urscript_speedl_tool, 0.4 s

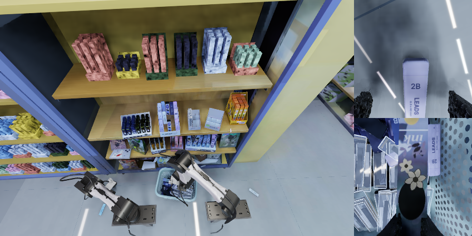R -2 1197 330, -15 96 23, 22 -19 96, 15. L -576 1308 274, 1 100 0, 93 -1 -36, 71. Camera 1325, -2 78 63, 100 3 0

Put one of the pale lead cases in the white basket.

speedl(in_tool([-0.031, -0.019, 0.086, -0.01, 0.07, -0.04]), a=5) # right
rq_move(255) # right
speedl(in_tool([0.000, -0.002, 0.010, 0.08, 0.01, -0.03]), a=5) # left
rq_move(92) # left
